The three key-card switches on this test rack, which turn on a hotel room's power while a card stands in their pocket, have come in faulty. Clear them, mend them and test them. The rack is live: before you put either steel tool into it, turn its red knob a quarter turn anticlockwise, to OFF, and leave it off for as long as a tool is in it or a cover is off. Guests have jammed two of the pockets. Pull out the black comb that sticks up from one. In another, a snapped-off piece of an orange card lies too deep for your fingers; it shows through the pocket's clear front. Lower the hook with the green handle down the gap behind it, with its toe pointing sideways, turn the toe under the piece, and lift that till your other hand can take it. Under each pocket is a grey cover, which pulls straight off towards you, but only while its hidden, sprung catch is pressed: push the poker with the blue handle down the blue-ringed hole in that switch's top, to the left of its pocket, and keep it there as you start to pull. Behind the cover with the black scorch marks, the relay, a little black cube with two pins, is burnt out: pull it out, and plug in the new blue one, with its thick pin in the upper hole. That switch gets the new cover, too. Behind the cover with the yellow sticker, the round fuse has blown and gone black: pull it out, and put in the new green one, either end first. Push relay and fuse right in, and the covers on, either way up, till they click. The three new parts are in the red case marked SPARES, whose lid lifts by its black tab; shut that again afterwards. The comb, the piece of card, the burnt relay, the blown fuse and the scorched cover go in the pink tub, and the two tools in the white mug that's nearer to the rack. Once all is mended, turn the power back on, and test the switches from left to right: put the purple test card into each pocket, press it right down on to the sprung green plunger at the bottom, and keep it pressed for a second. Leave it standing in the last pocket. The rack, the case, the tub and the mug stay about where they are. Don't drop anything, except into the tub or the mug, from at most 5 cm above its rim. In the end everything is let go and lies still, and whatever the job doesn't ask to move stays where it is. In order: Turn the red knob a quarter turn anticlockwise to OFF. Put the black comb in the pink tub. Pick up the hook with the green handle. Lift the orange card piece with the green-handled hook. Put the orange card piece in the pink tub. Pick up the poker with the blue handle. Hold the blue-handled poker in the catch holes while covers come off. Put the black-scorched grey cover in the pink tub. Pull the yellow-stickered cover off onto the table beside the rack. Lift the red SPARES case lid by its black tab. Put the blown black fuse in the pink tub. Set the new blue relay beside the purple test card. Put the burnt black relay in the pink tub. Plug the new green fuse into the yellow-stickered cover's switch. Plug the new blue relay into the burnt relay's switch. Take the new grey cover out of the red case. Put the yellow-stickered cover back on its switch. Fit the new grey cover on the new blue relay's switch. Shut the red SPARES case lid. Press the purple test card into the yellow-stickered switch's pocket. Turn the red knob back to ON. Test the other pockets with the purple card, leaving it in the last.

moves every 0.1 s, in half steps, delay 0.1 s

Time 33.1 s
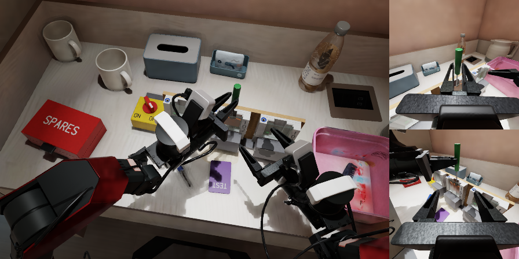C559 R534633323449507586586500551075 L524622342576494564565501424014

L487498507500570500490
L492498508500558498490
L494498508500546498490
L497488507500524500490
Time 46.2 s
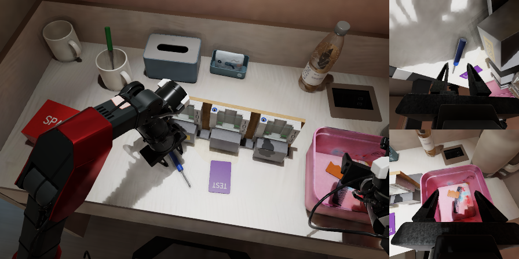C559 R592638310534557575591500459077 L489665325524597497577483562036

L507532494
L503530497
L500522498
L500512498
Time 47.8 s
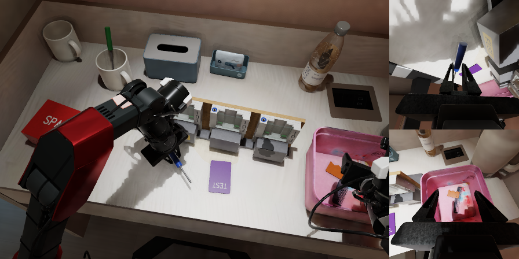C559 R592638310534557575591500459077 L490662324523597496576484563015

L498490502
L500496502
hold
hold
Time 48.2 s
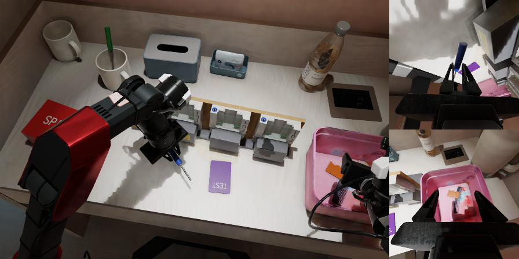C559 R592638310534557575591500459077 L490661325523597497576484563015

hold
L497510488496492509490
L497524476492484520490
L500536471493484524490
L504542470493488522490
L500534482495494513490
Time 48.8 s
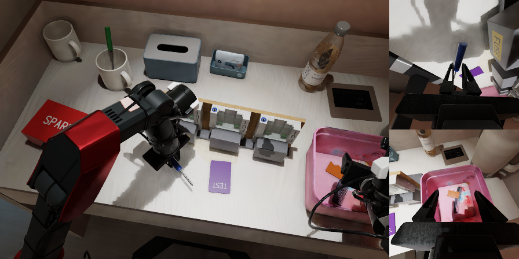C559 R592638310534557575591500459077 L489665321513599495570494571015

L498528490495498507490
L497516497
L498510498
L498504500500500500514
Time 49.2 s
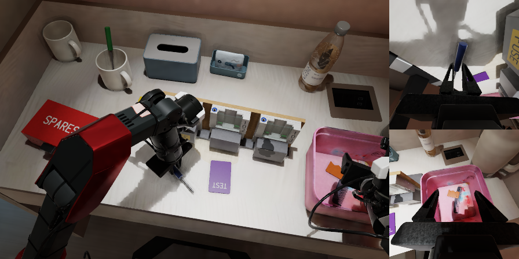C559 R592638310534557575591500459077 L489669319508599493569500572015

L498502500500500500513
L500502500500500502510
hold
hold
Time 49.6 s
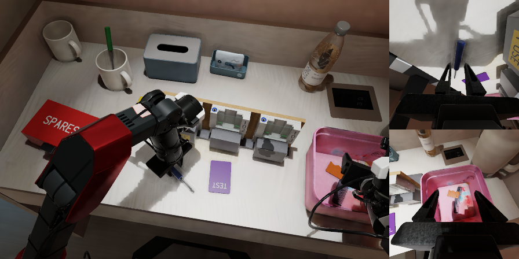C559 R592638310534557575591500459077 L489669319508599493569499572026

hold
L498506500498508498500
L498512498496516499500
L500514498496518499500
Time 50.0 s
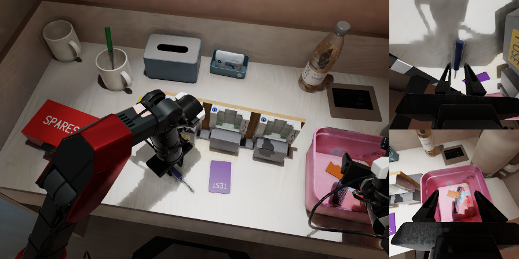C559 R592638310534557575591500459077 L489670319508599492573499568026

L498514498496516499500
L498508498498508498500
L498506498
L498502500
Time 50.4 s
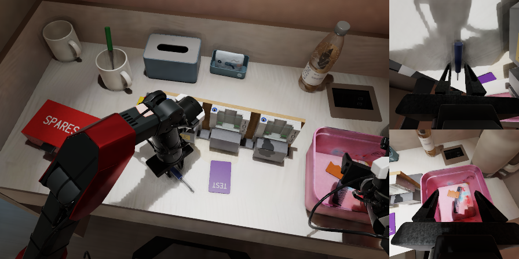C559 R592638310534557575591500459077 L489672319508599490578500563026

hold
L500500500498502500474
L500500500498502500474
L500502500500500498486
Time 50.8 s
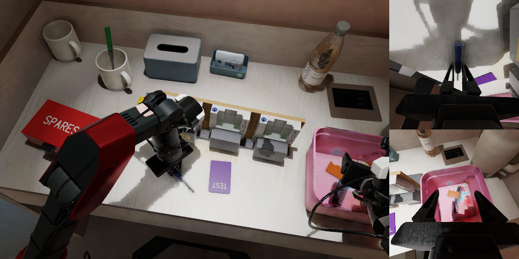C559 R592638310534557575591500459077 L489672319508599489578501562014

L500502500500500498487
L500502500500500500487
L498478500503500495490
L498454502505500493490
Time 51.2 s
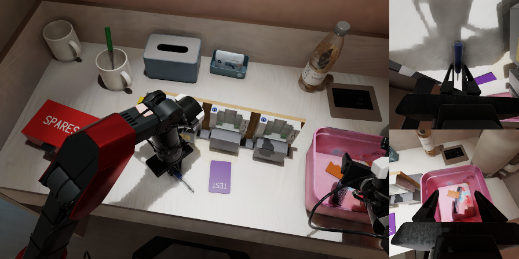C559 R592638310534557575591500459077 L489672319508599489578500562014

L499442504506500490490
L502442508510500490490
L501464504506500492490
L500478502
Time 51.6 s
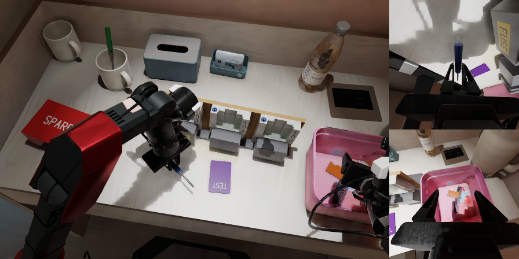C559 R592638310534557575591500459077 L489663319513599493578494562014

L500490500
L500496502
hold
hold
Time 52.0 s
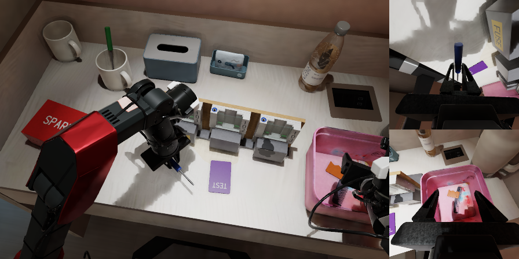C559 R592638310534557575591500459077 L489661320514599494578493562014

R482480502502498500500 L518482506518512496490
R464462504504496499500 L534466513534526494490
R421452514510492498508 L559446517552540492490
R389454517511488495508 L572434521561548490490
R361480521511480495510 L579428521565550487490
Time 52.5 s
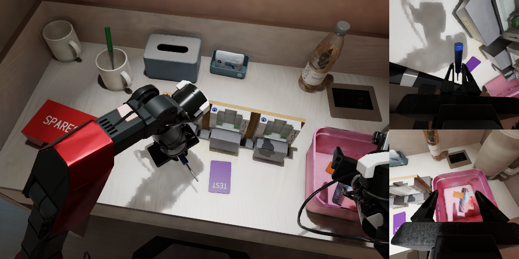C559 R582631311534553578592501460082 L496655324517597516588478542014

R353502523511480495507 L576428520565550489490
R365554520507484494508 L574432518566550491490
R381588519505484495505 L576434518565550489490
R419630512501488494505 L573434516563548490490
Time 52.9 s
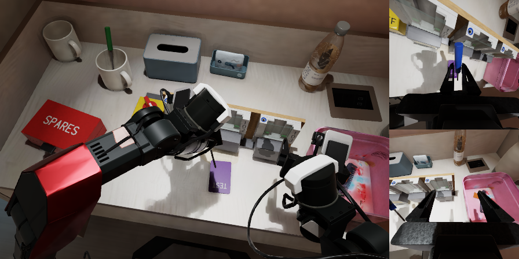C559 R554633315525543587596504471093 L513639330539576552592463486014

R450652507497494495500 L569434517563546490490
R474644502495498495500 L572434519563548490490
R480628502494498493500 L570436519563548490490
R494582520495498495500 L570436519563548490490
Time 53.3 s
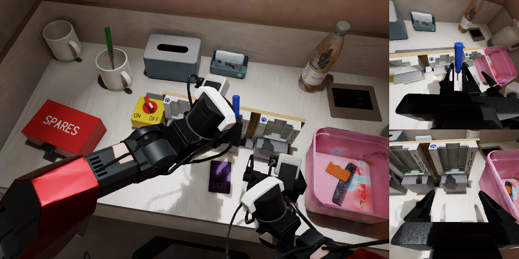C559 R547654317523542588596503473095 L526627333560550563579472446014

R506548536495498495500 L570438521563548490490
R511520528 L560448521555540490490
R507506513 L550464523546532494490
R500504502 L530496516528520496490
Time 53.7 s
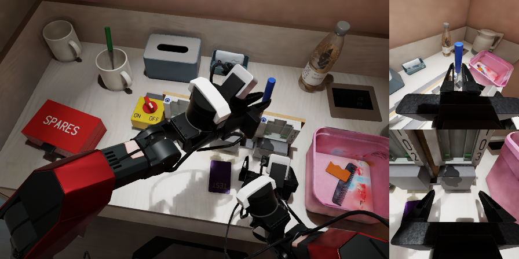C559 R547662321523543587597501474095 L541613336583518552553501415014

L512518509511508495490
L503524503
L500514502
hold
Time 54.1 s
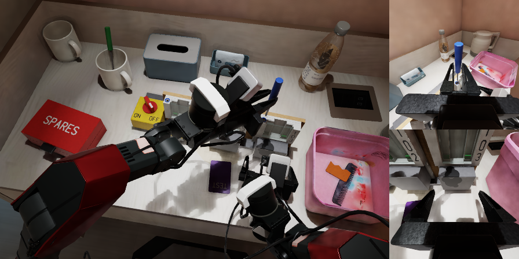C559 R547662321523542588597501474095 L543615337586514550550504413014

hold
hold
hold
hold
hold
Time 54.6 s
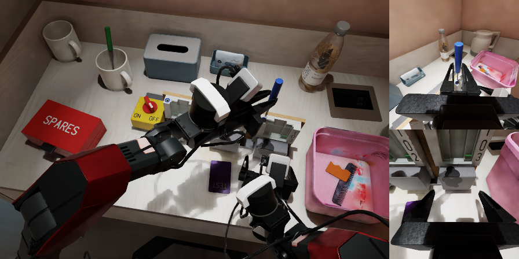C559 R547662321523543588597500474095 L543616337586514550550504413014

hold
L500506500
L500512500
L500512500
L500512500
L500512502
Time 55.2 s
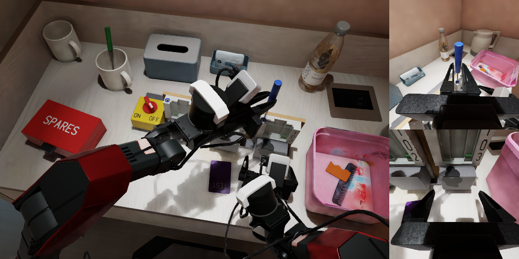C559 R547662321523543588597500474095 L542617337586513550550504413014

L500512500500500500490
L502514500
L502516500
L502514500
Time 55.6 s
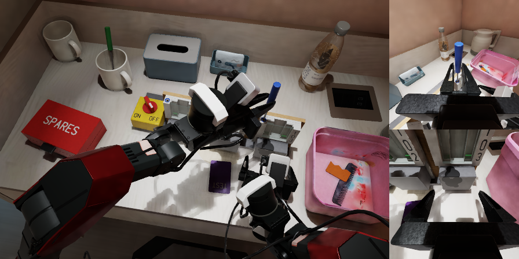C559 R547662321523543587597500474095 L542619338586513550550504413014

L500516500
L500516500
L502514500
L502516500
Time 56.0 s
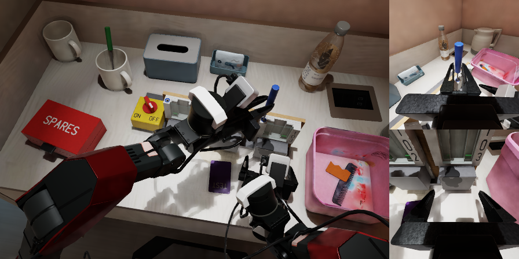C559 R547662321523543587597500474095 L542621338586513550550504413014

L502516500
L502514500
L502510500
L500504500
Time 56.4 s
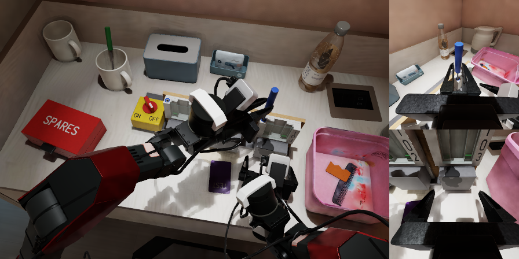C559 R547662321523543587597500474095 L542623338586513550550504413014

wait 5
R504504516 L500518500
R507508529498500500500 L498532500498498502490
R510508535 L498552500494498510490
R510504535 L498560500491498512490
